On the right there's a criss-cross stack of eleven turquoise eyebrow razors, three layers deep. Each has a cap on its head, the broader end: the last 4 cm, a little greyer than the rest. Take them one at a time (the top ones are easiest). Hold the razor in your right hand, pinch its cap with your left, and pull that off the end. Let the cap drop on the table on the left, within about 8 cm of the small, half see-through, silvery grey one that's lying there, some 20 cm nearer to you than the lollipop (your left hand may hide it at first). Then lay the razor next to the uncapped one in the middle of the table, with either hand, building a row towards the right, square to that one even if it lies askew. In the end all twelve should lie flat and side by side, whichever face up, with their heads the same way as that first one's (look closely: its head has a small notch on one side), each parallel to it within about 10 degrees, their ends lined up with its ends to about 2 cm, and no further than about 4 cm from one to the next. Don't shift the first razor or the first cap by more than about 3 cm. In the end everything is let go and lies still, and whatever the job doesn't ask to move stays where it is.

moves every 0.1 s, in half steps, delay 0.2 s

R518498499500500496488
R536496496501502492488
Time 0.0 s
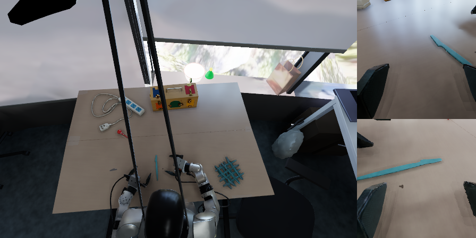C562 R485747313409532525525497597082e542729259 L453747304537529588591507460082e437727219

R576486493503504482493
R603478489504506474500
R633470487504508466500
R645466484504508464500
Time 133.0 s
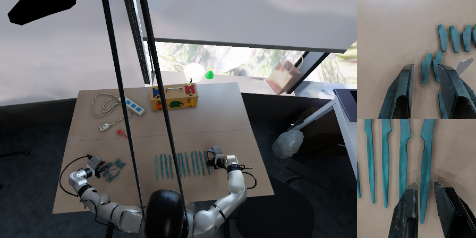C562 R544753315457589516590540518018e560688273 L397750312543571556580499440027e414706262

R532452494509502507500e520486471 L467446460
R510482495e509502487 L489476483
R494496498 L502494500
R494494502
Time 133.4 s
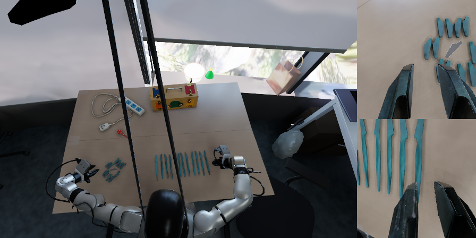C562 R550744314455587521589542517018e563684269 L391740305541571557581500441027e412701260

hold
Le503498508
Le503498510
hold
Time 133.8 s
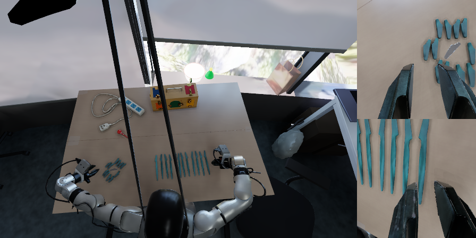C562 R549743315454586521588543519018e564685269 L391740305542570557581500441027e412701260

L498504496
hold
hold
hold
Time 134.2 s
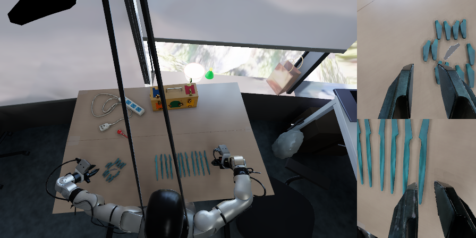C562 R549743314454586521588543519018e564685269 L391739305542570557581500441027e412700261

hold
hold
hold
hold
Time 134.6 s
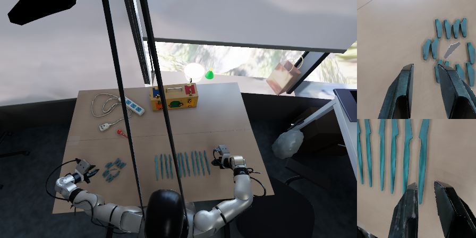C562 R549743314454586521588543519018e564685269 L391740305542571557581500441027e412700261

hold
hold
hold
hold
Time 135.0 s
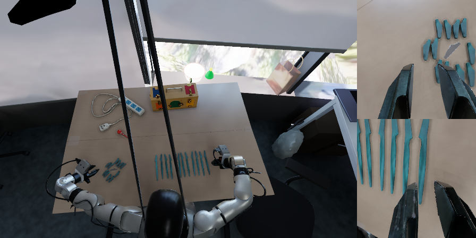C562 R549743314454586521588543519018e564685269 L391740305542570557581500441027e412700261

hold
hold
hold
hold
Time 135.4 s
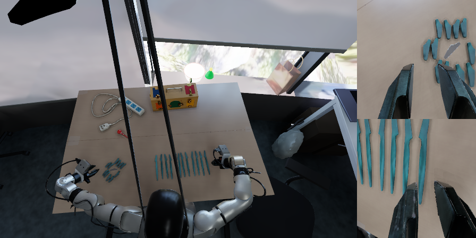C562 R549743314454586521588543519018e564685269 L391740305542570557581500441027e412700261

hold
hold
hold
hold
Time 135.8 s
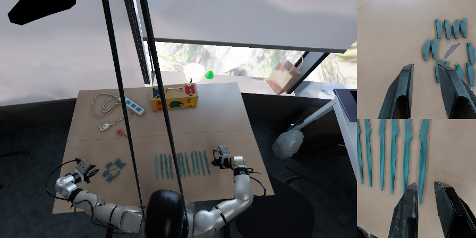C562 R549743314454586521588543519018e564685269 L391740305542570557581500441027e412700261

done
